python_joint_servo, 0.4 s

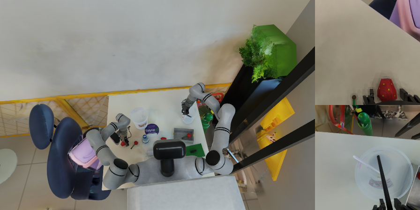R joints 73 74 -130 -53 -88 -83 -69, 442 -185 175, 9 13 -99, -99 -13 -10, 26. L joints -48 -82 136 73 110 84 9, 303 291 24, -12 15 -98, 77 64 1, 60. Camera -148 41 1277, 52 -3 -85, -9 -100 -2
right.servo_j([1.268, 1.300, -2.276, -0.930, -1.530, -1.455, -1.204])
right.gripper.move(0.026)
left.servo_j([-0.842, -1.434, 2.372, 1.273, 1.923, 1.470, 0.152])
left.gripper.move(0.060)

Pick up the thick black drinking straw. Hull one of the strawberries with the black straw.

right.servo_j([1.263, 1.319, -2.283, -0.917, -1.539, -1.441, -1.206])
left.servo_j([-0.842, -1.438, 2.376, 1.270, 1.925, 1.470, 0.152])
